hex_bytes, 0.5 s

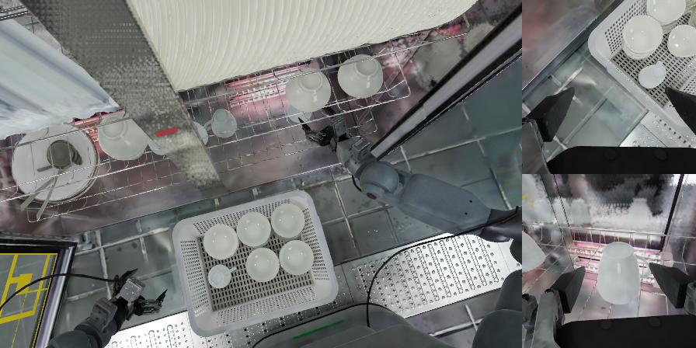R 149 981 412, -52 34 78, 83 0 56, 78. L -301 1016 -69, 28 85 45, 85 -1 -52, 100. Camera 1318, 0 98 22, 100 0 0

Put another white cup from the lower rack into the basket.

82980A9E78008008003AC800800800800800800001
